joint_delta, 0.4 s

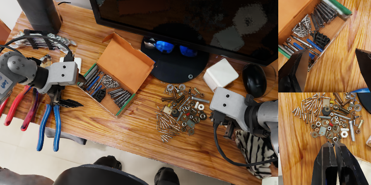R joints -59 -78 44 -14 38 38 65, 264 -144 101, 5 50 -87, 99 -12 -2, 5. L joints -23 91 -22 -7 -45 16 -64, 237 186 75, 10 -66 -74, -96 -25 9, 62. Camera 110 -4 669, 27 8 -96, 28 -96 0

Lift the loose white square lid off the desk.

R363575619694297482652495 L320397437790693526404518
